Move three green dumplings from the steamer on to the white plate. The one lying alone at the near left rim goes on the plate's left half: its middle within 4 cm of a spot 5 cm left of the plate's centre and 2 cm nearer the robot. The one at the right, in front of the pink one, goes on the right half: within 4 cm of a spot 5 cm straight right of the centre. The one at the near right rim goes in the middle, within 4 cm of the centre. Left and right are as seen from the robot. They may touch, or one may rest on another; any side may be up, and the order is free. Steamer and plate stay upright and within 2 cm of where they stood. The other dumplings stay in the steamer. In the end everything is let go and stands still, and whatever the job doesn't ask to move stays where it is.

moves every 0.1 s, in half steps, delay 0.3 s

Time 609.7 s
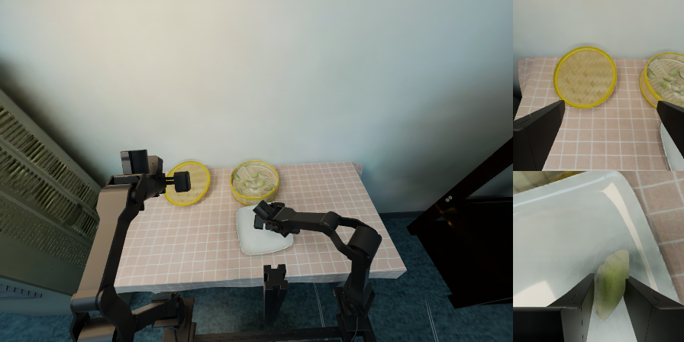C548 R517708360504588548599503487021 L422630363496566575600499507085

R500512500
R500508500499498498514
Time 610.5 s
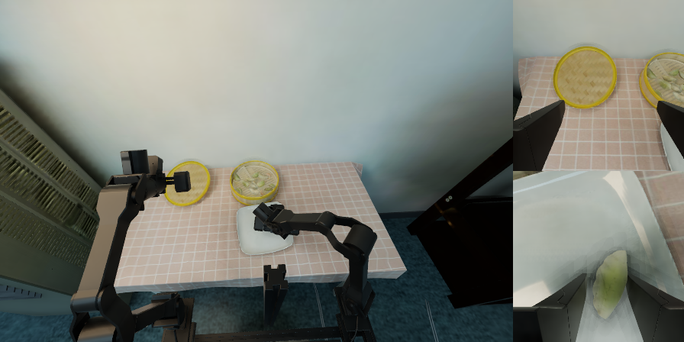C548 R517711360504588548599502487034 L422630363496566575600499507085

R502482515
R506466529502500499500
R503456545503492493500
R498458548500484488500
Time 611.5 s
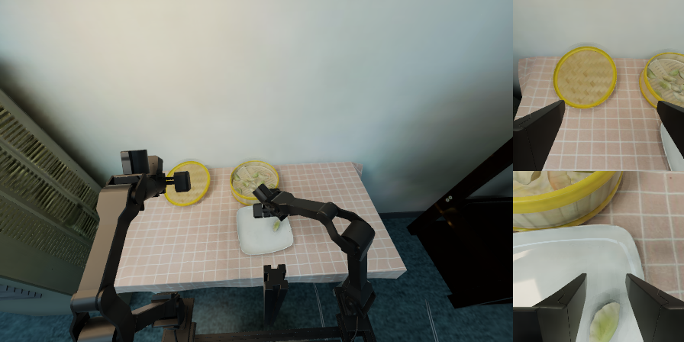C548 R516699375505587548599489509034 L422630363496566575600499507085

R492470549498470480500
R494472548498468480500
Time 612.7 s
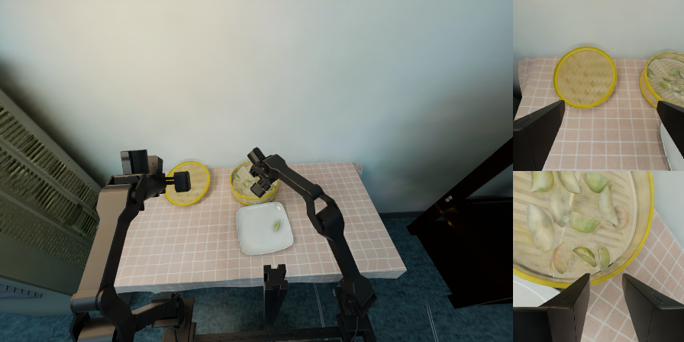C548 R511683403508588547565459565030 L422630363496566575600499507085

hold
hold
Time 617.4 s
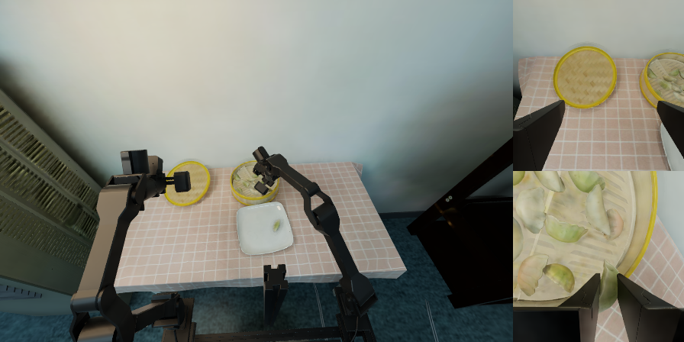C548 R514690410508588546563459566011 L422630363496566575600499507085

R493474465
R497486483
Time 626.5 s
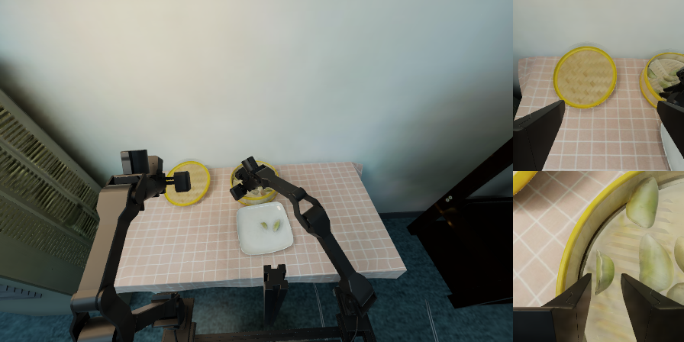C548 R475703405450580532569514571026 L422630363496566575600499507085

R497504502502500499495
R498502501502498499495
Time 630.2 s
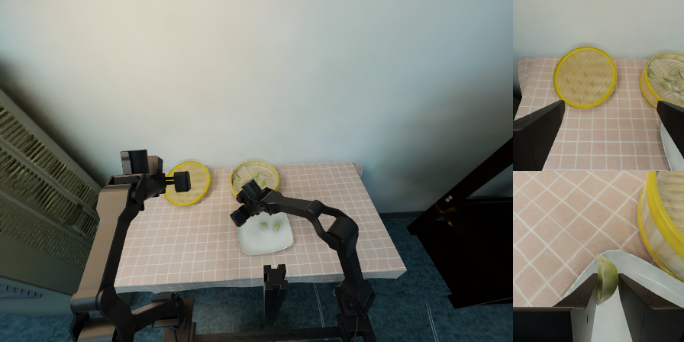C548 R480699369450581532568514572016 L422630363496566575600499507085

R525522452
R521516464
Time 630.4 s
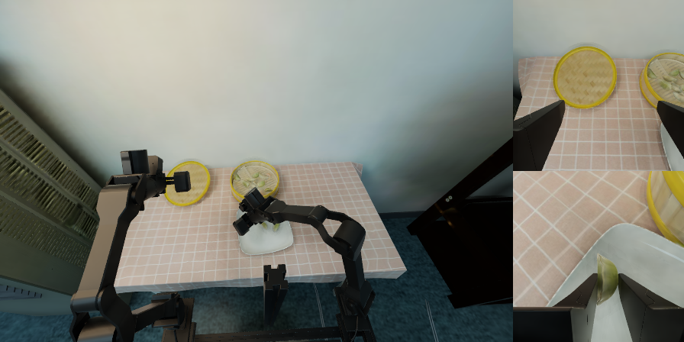C548 R483703362450581532568514572016 L422630363496566575600499507085

R514510477
R506504490
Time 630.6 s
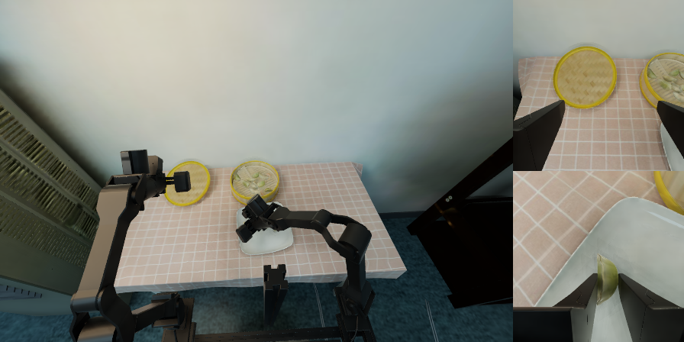C548 R486705356451581531568514571016 L422630363496566575600499507085

hold
hold
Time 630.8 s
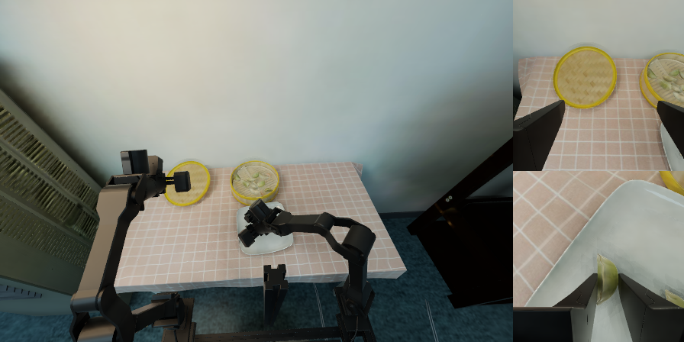C548 R489707353451581531568514572016 L422630363496566575600499507085

hold
hold
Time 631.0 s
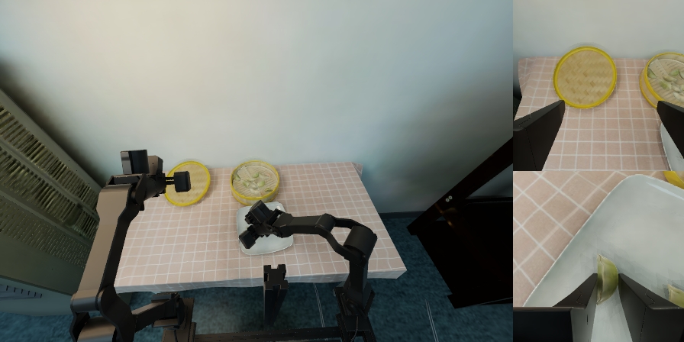C548 R489707352451581531568514572016 L422630363496566575600499507085

R500506500
R500512500
R501516502
R501518502
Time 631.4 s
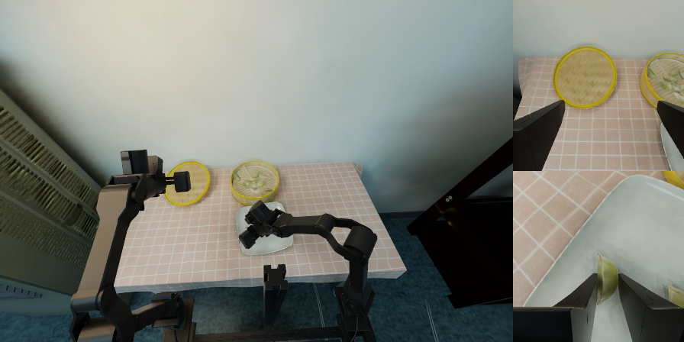C548 R489707353450581532568514572016 L422630363496566575600499507085

R500516500
R500512500
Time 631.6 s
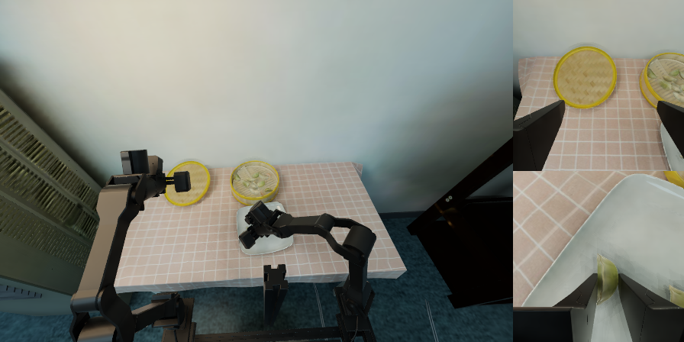C548 R489708353450581532568514572016 L422630363496566575600499507085

R499506498500500500514
R500502500500500500514
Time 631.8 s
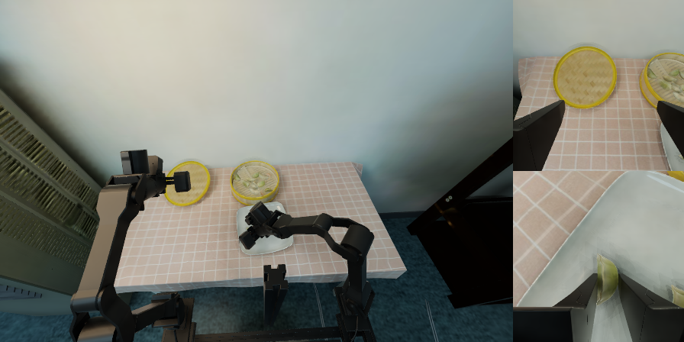C548 R489710353450581532569514571016 L422630363496566575600499507085

R500502500500500500508
hold
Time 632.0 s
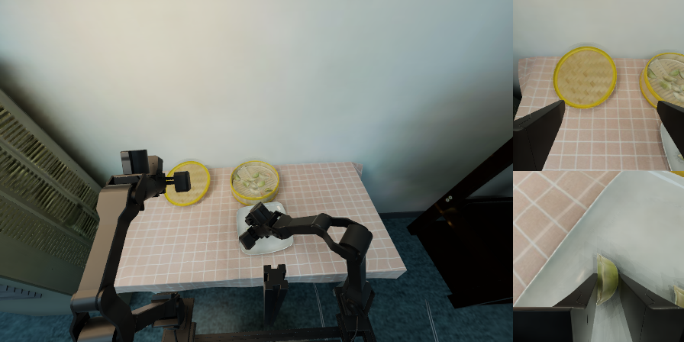C548 R489710353450581532569514571018 L422630363496566575600499507085

hold
hold
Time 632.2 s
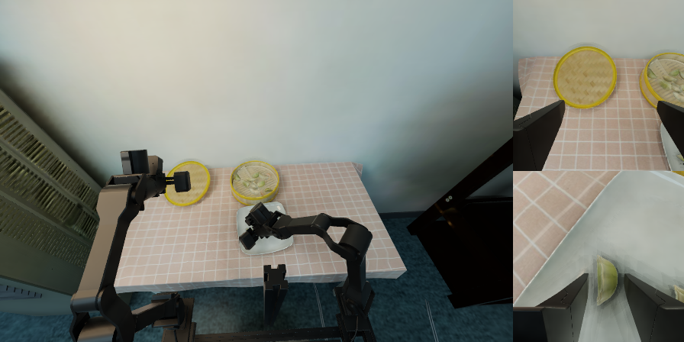C548 R489711353450581532569514571028 L422630363496566575600499507085

hold
R504482500
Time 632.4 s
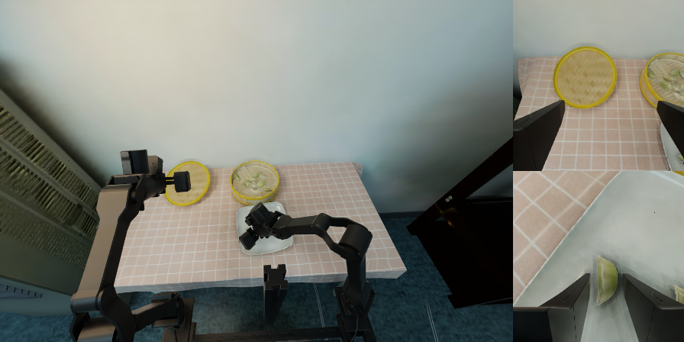C548 R489711353450581532569514571028 L422630363496566575600499507085

R505460504
R516432500501500502510
R527420498501500502510
R538418489500500500520
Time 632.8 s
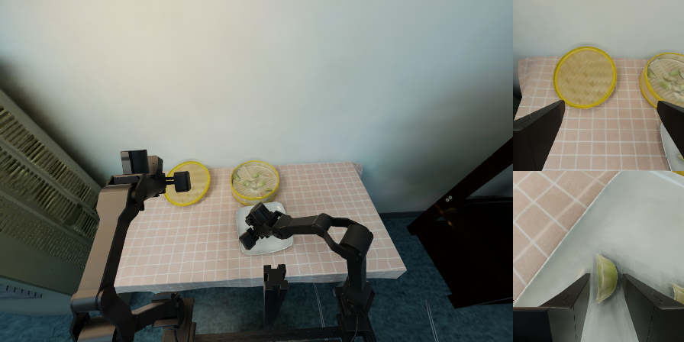C548 R489708353451581532569514571028 L422630363496566575600499507085

R545418485502500499514
R545420482502500499521
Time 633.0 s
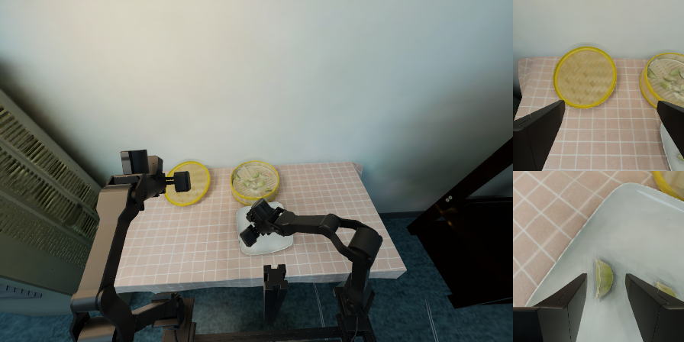C548 R492700353450581532569514571040 L422630363496566575600499507085

R544424483500500500513
R532440488500500500513
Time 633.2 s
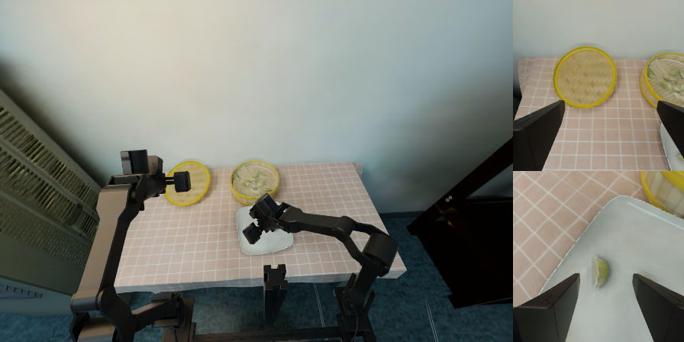C548 R495693352451581532569514571052 L422630363496566575600499507085

R523456491500498500505
R511480496
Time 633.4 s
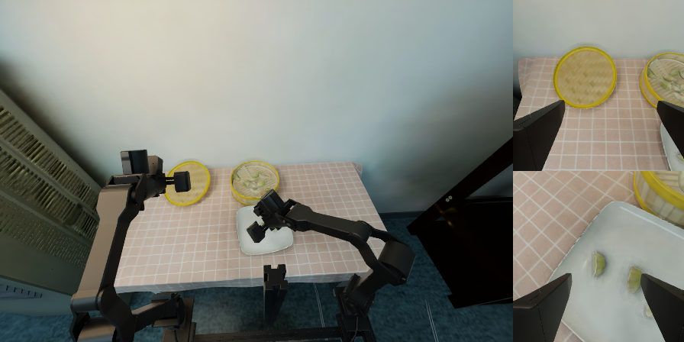C548 R499686350451581532569514571066 L422630363496566575600499507085

R503492498
R500500500
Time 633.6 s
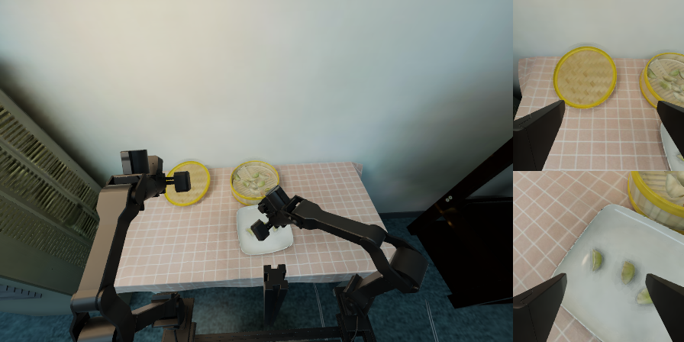C548 R502680349451581532569514571073 L422630363496566575600499507085

hold
hold
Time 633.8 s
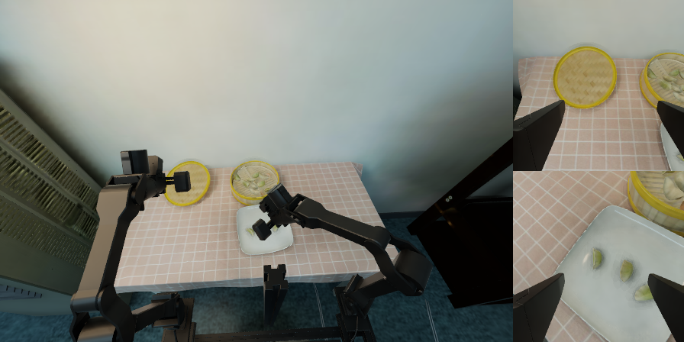C548 R503678349451581532569514571075 L422630363496566575600499507085

hold
hold
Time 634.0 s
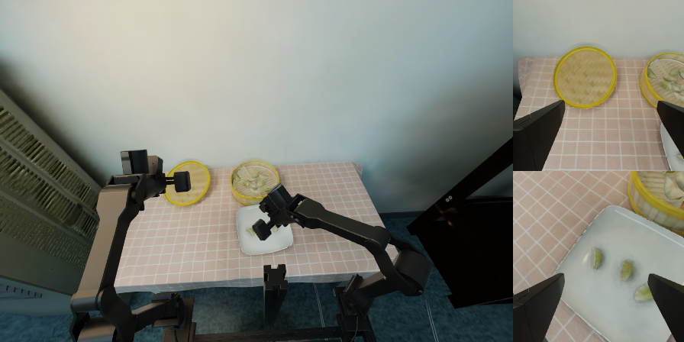C548 R503678349451581532569514571075 L422630363496566575600499507085

hold
hold
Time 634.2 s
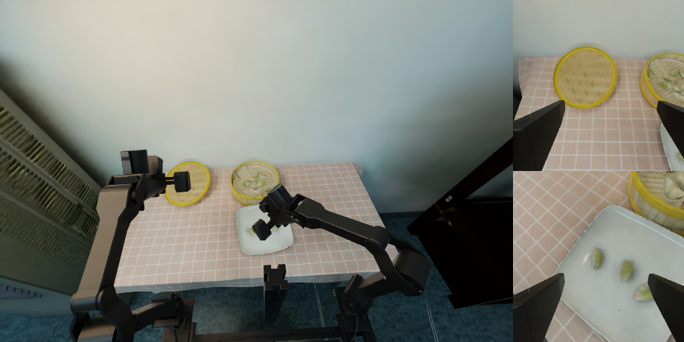C548 R503678349451581532569514571075 L422630363496566575600499507085

hold
hold
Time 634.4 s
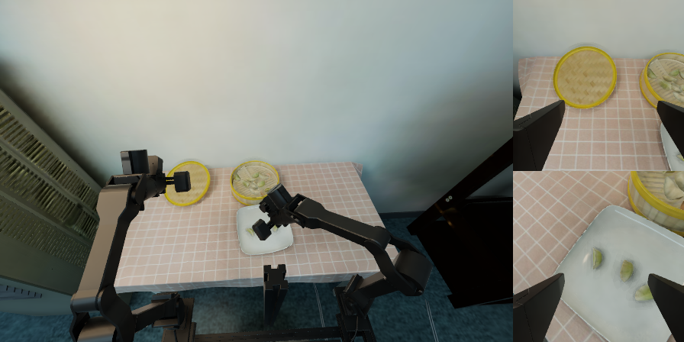C548 R503678349451581532569514571075 L422630363496566575600499507085

hold
hold
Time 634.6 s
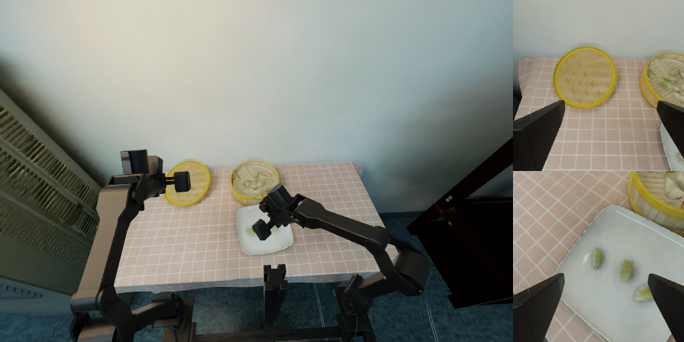C548 R503678349451581532569514571075 L422630363496566575600499507085

hold
hold
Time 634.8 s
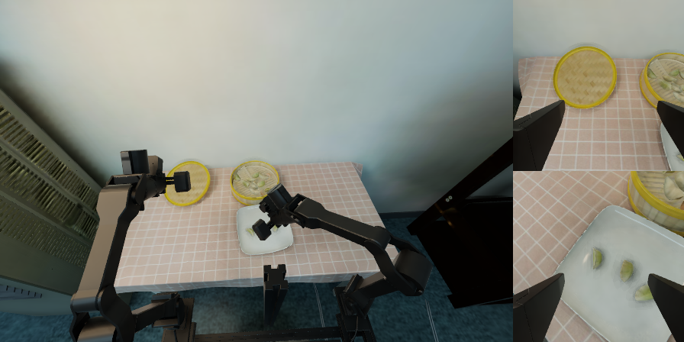C548 R503678349451581532569514571075 L422630363496566575600499507085

hold
hold
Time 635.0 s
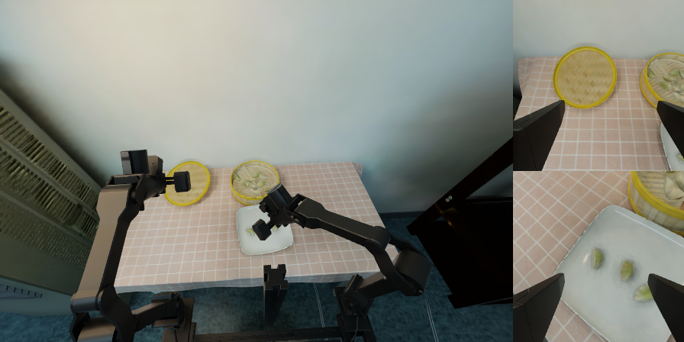C548 R503678349451581532569514571075 L422630363496566575600499507085

done
